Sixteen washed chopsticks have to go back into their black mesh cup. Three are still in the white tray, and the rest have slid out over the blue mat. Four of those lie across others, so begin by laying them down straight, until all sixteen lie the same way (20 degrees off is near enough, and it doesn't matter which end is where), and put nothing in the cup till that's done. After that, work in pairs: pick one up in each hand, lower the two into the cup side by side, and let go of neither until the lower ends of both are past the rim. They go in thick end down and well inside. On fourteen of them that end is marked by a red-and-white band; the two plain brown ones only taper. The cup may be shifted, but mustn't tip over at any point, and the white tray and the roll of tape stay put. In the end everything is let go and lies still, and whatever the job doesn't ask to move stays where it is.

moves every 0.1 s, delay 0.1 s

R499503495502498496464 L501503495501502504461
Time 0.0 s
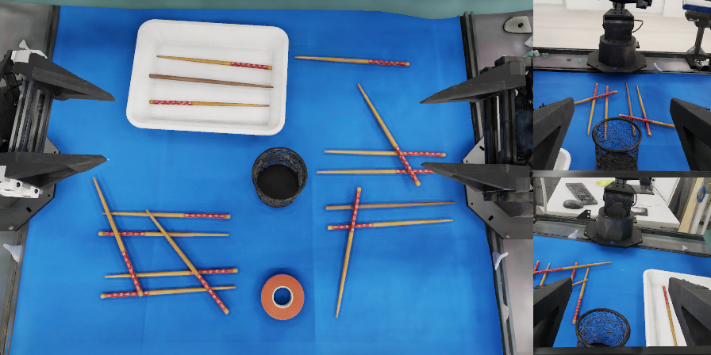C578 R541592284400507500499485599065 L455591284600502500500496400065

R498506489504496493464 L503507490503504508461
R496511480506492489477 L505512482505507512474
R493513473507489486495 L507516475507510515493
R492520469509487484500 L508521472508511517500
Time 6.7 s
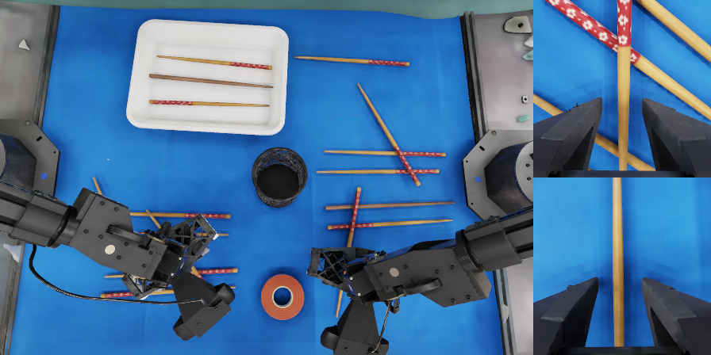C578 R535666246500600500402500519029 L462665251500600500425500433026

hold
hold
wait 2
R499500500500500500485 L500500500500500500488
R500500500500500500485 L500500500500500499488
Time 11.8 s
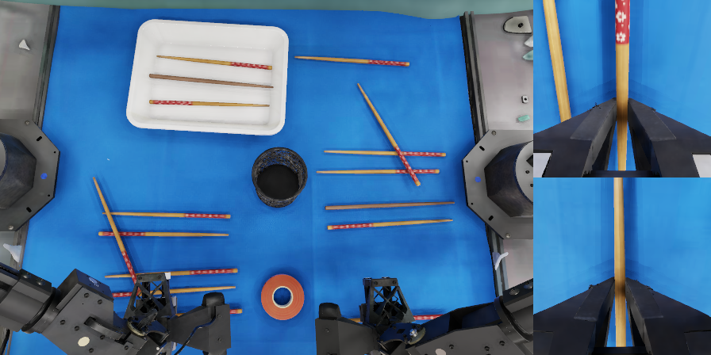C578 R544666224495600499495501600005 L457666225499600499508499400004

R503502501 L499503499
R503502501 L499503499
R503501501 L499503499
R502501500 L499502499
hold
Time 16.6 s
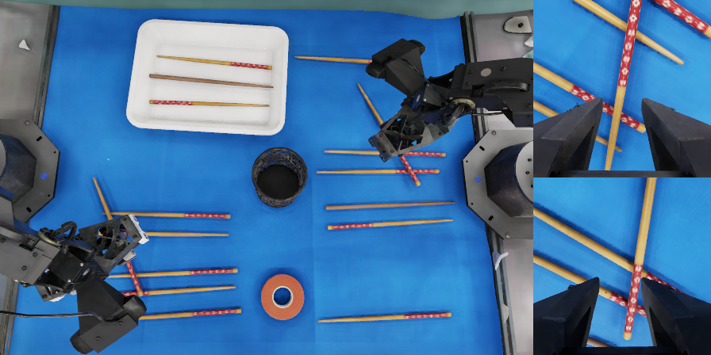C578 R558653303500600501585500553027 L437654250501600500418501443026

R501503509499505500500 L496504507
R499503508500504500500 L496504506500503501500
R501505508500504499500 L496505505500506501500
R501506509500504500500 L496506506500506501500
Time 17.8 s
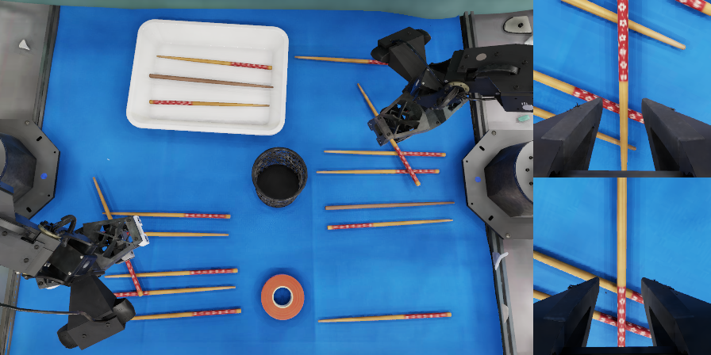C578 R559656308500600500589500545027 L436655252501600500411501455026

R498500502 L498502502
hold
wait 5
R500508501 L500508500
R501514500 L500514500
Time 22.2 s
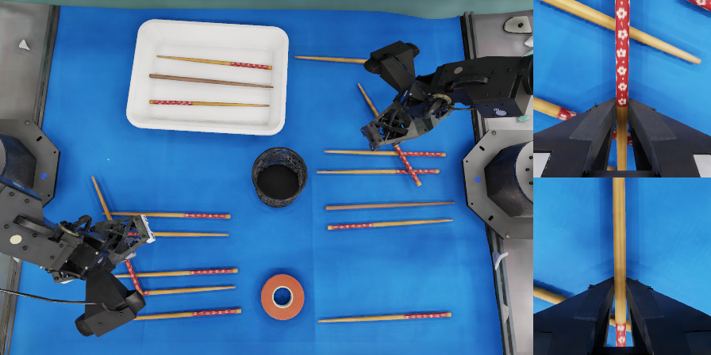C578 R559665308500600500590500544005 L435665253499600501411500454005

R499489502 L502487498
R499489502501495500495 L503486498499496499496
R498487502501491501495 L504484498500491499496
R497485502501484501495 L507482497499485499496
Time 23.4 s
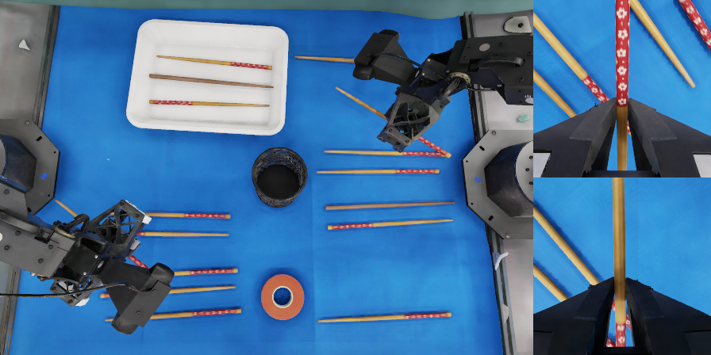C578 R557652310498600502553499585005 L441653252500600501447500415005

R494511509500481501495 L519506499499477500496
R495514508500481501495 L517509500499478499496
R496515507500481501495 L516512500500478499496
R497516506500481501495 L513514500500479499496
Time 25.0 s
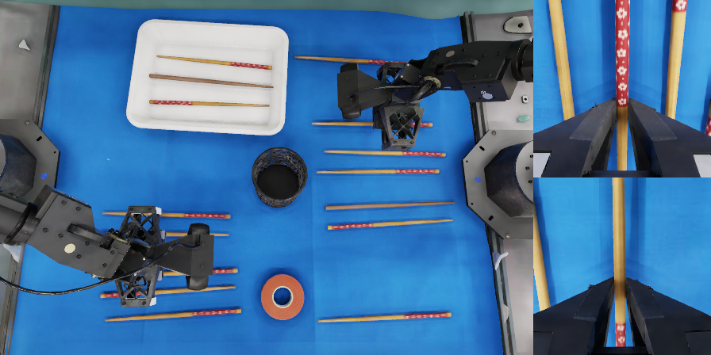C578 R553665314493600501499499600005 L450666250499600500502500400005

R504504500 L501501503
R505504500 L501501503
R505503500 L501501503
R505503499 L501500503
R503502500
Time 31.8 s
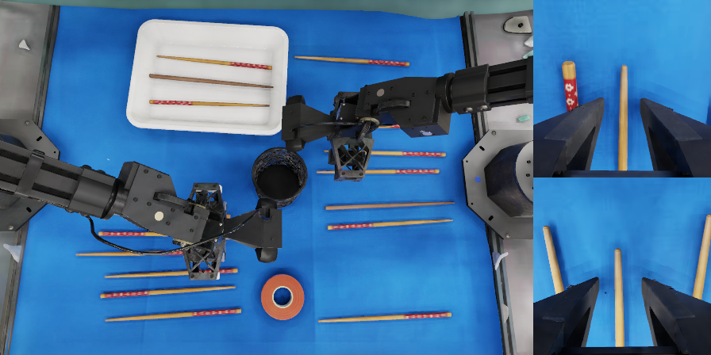C578 R534667301501600500501500600028 L475667260500600500502500400024

R502500499500499500486 L501499499500500500490
R501499500500499501477 L502499498500500500479
R501499501500499500484 L501499498500500500485
L502499497
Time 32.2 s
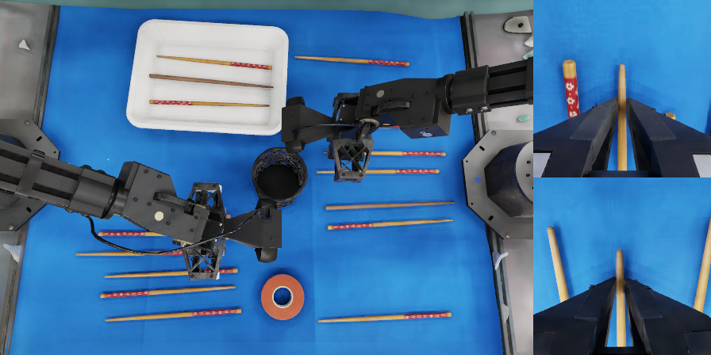C578 R534667301500600500501500600004 L474667260500600500502500400004

R502500500 L502499498
L502500498
L502499498
R501490500 L502490498
R501481500 L502481498
R497461499502500505497 L504462499499502494497
R493446498503499511497 L507444500497502489497
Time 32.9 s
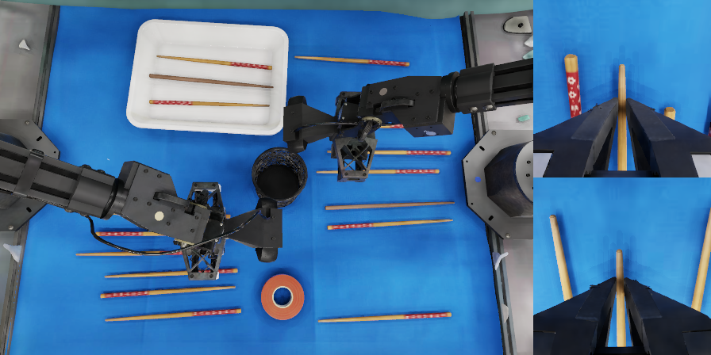C578 R535664300502600500500500600004 L474664261498600501502501400004

R489435496504498518497 L510433502496504482497
R489432493505497521497 L508433504495505480497
R488434489505496522497 L509435507496504478497
R488437487504496522497 L511438509496503477497
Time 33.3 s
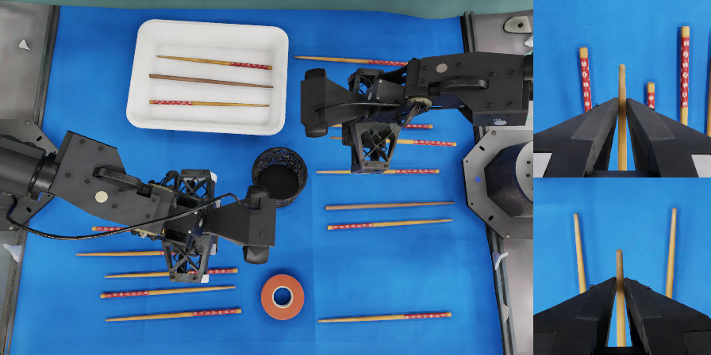C578 R532642300481598504499496600004 L477643260518598496497496400004

R486442487504496522497 L512442511497503477497
R484443486504496523497 L513444512497502477497
R483447485503496523497 L514447512498502477497
R481448484503495523497 L514450512498502477497
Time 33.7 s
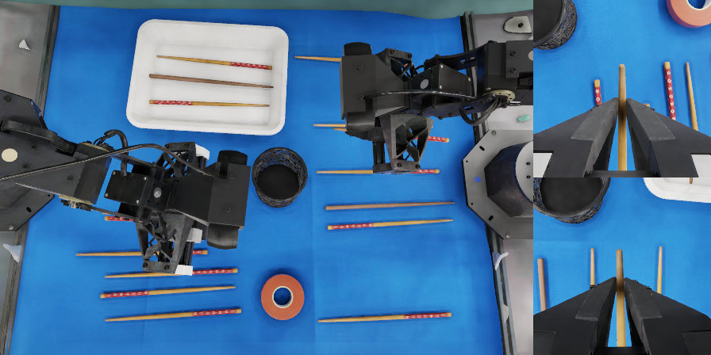C578 R528622296456590507496490599004 L482623263544590491492494401004

R480450485503495524497 L515453512499502476497
R479451485502495524497 L515456512500501477497
R479454484501495524497 L516460512500501477497
R479458483501495524497 L516462513501501476497
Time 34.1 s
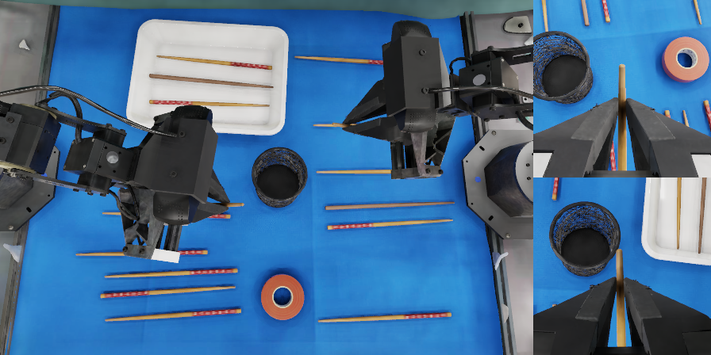C578 R523606292434575506494486599004 L487607266566574489488496401004

R479461483501495525497 L516467513501500476497
R481466483501495524497 L516467514502499476497
R481471484500496523497 L516470514503500476497
R481474483500496523497 L516473514503500476497
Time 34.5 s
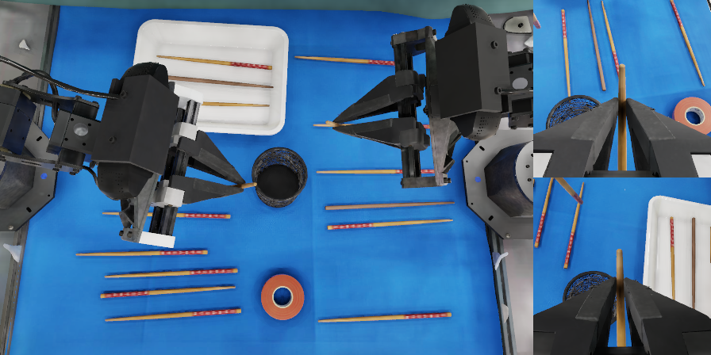C578 R517594287415553503493483598004 L492595270584553489486501401004

R481478483499495524497 L516478514503499477497
R482481481499495524497 L517480515503498476497
R485488485499496520497 L514487512503498480497
R488495487500497514497 L511496510503498485497
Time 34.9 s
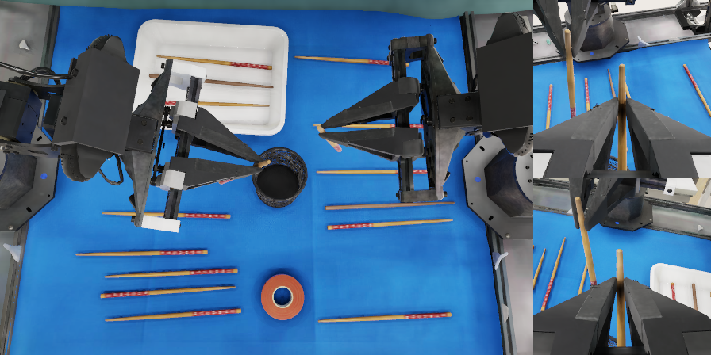C578 R511586282404528498493482598004 L497586274596528491488509401004

R490497489499498511497 L509501509502498489497
R491499490498498510497 L508501508502498490497
R493499492498498508497 L506502507502499493497
R494500493499498510497 L506502507503499490497
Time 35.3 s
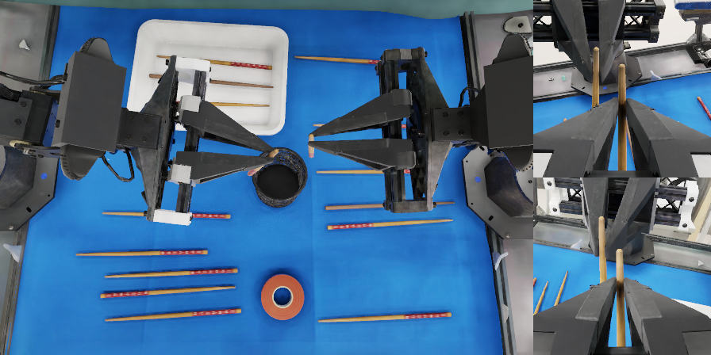C578 R508585280401514496493481598004 L500585276599514493491513401004

R493501492499498513497 L506504507503499487497
R495501493499498510497 L505504506502499490497
R497501493499498505497 L503504504502499495497
R498501495 L501502504
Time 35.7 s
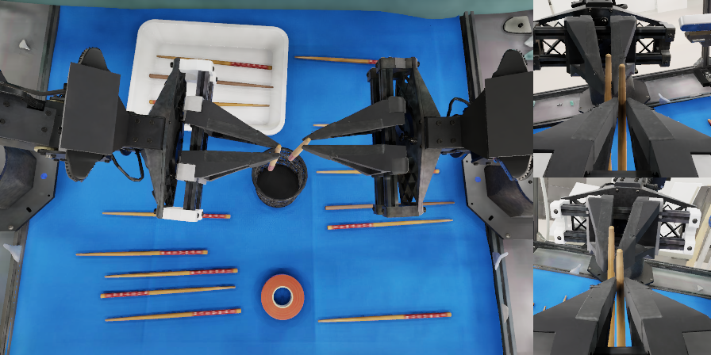C578 R507584279400502495494481598004 L501584277600502493493516402004

R498502496 L501504503
R498502495 L501503503
R499502496 L501504503
R499501496 L501503503
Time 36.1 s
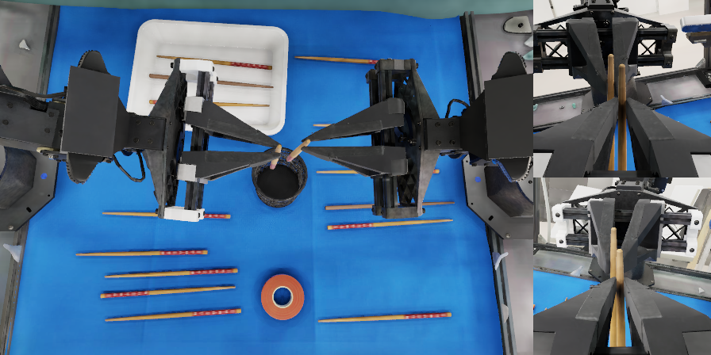C578 R507585278400502494494481598004 L501585277600501493493517402004

R499501498 L501502502
hold
hold
hold
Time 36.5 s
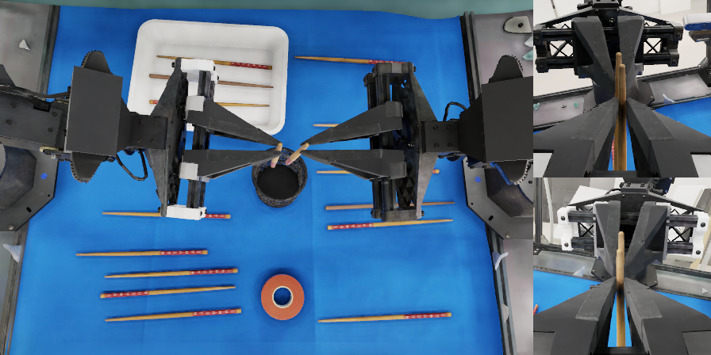C578 R507585277400502494493482598004 L502585277600501494494518402004

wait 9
R500512498502500500497 L500513498501500500497
R500525496504499500497 L500525496503501500497
R501537495505498499497 L500536494505501501497
R501541494506498499497 L500539492506502500497
R501533495505498500497 L499533490505502500497
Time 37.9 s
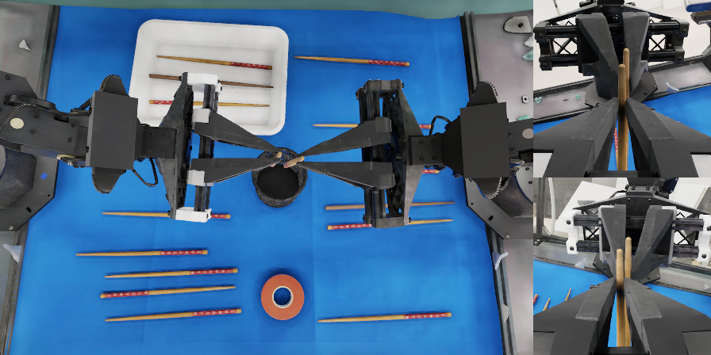C578 R506594276400502492492478597004 L502594278600502494494522403004

R502534494505498500497 L499531489505503500497
R502534495505499500497 L499534488505503501497
R502531495505499499497 L499530490504503501497
R502524496504499499497 L499524490503502500497
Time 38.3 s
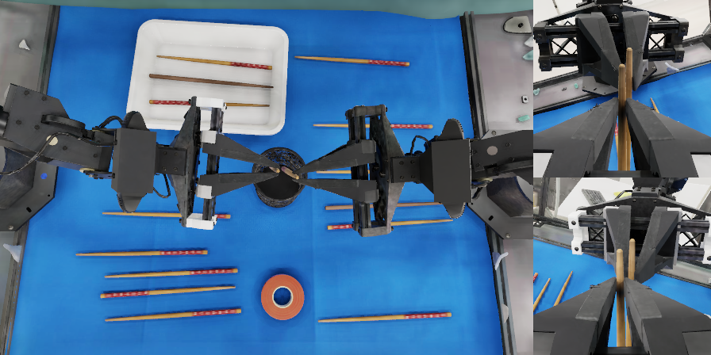C578 R506605274400502491490472595004 L502606276600503493493528404004

R501516498 L499513491502502499497
R501511499 L498510492
R502506500 L498505494
R502503501 L498501495
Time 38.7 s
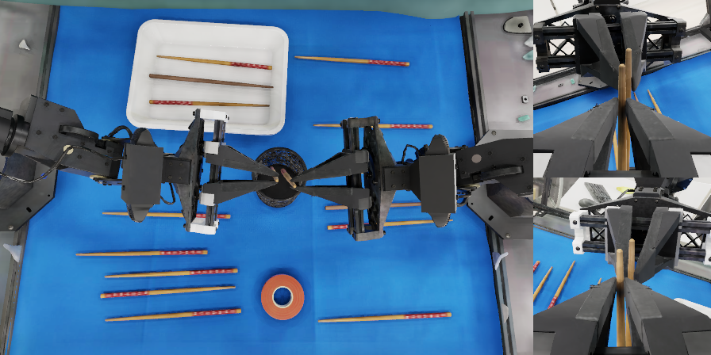C578 R506611273401503490490469595004 L502611275600503493492530405004

R502501499501499500516 L498500494500502500517
R502502500500500500516 L498500494501502500517
R501501500500500500512 L499500495500501500512
R502501501 L499501495
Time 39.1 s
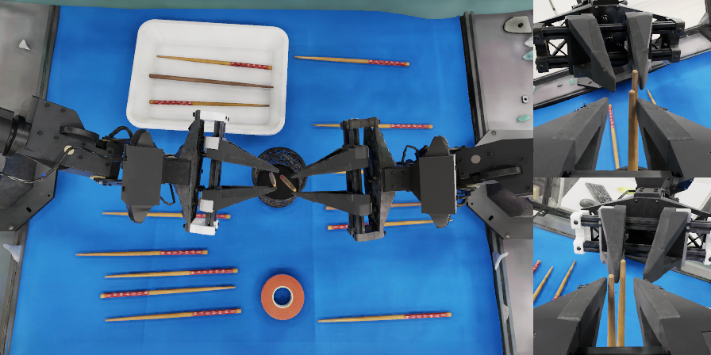C578 R506611273401503490490469595017 L502612275600503492492531405018

R501502501 L499500495
L499500497
hold
R507492499 L493491498
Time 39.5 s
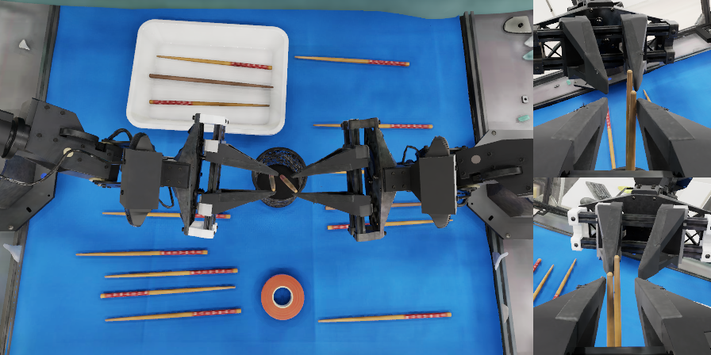C578 R507611273401503490489469594018 L502612274600503491491530405018

R514484497 L486485497
R516483496500500496500 L483482495499501504500
R515488497500499492500 L484486495497501508500
R519497502499500487500 L481495488494503515500
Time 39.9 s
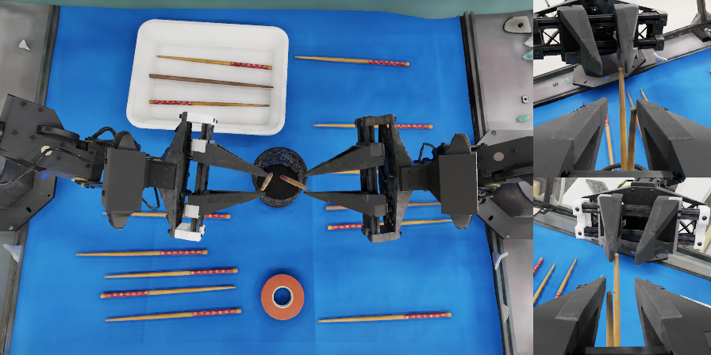C578 R511608273401507490489469594018 L498608273599506491489530405018

R525503507499501483500 L477501481492504519500
R525512512499503480510 L477510473493506521500
R523521515498505479510 L479515470493506521500
R518527518498507479505 L484521470493505522500
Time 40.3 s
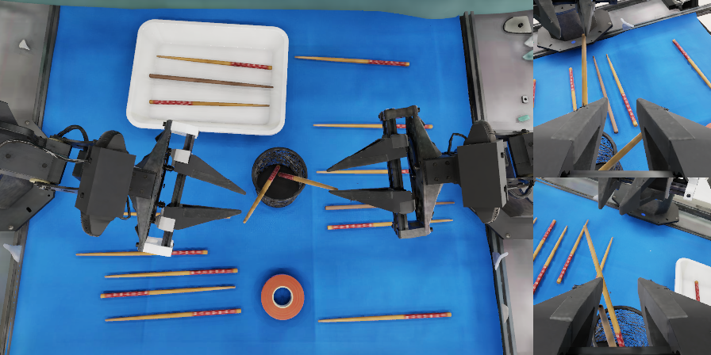C578 R519609275404527491483472595025 L490610266595527484479517404019

R515528517498506480500 L487520471494504521500
R512528516497506480500 L491518473495503521500
R510526515497507480500 L492520473496502521500
R506523514498507481500 L494522474496501521500
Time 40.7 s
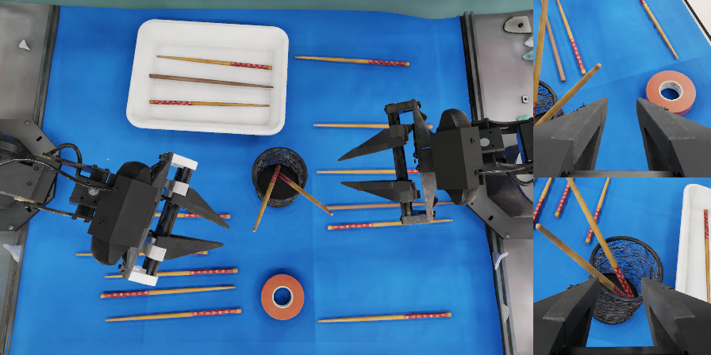C578 R525621280414550496483478596028 L485619256583550478472504404019

R505525514499507480500 L495523476498500521500
R504525513500505480500 L496523478500499521500
R503524513499505481500 L496524479500499521500
R502523512498505481500 L497523480501498521500
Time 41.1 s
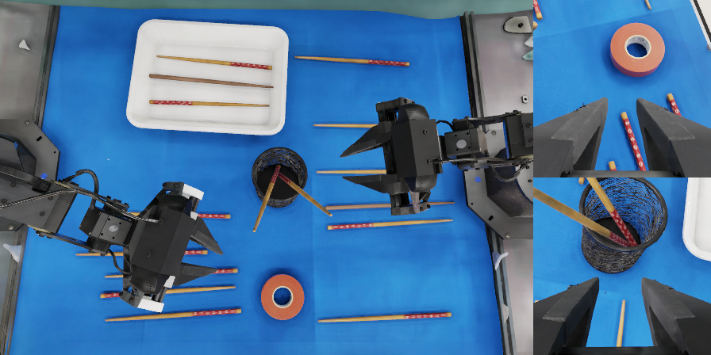C578 R528631285429570501486484598028 L482629248567570476474492404018

R502523511497506481500 L498523482501497521500
R502524509497506480500 L498523483502496520500
R501522508497505481500 L498523483502495520500
R500522508497505481500 L498522485503494520500
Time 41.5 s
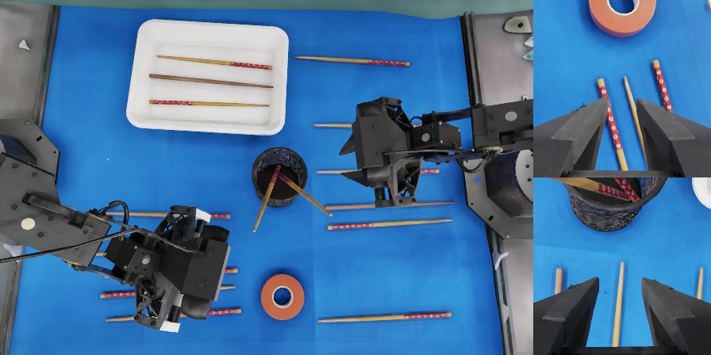C578 R530640288449586503488489599028 L480639242547586479481487403018

R500521508497505481500 L499521487504493519500
R500521507497505481500 L500520489505493519500
R500520505497505481500 L501520490506493518500
R499519504497505481500 L500521493507492518500
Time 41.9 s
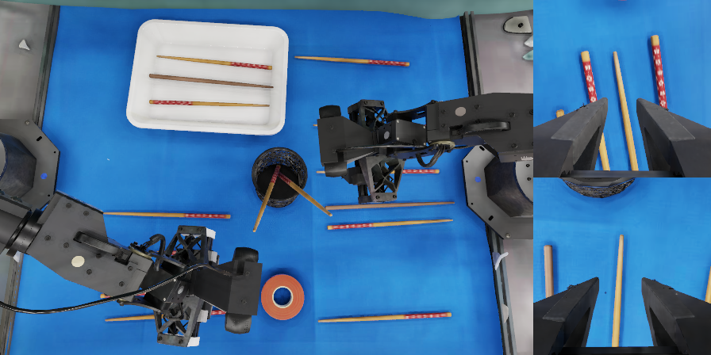C578 R531649290471596503491495599028 L479648238526596487493489401018

R498518504497505481500 L500521494508491518500
R498514503497504482500 L500515497508492517500
R498510503498504484500 L502509499507492514500
R497513502499503491500 L502511499504495508500
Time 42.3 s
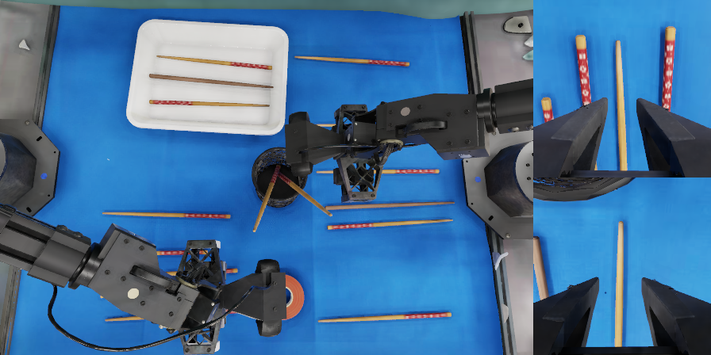C578 R532656291495600501495499600028 L478656236505600497505497400019

R496515502499502497500 L503513500502498503500
R496513502 L503511499
R497511502 L504508499
R498511502 L503508499
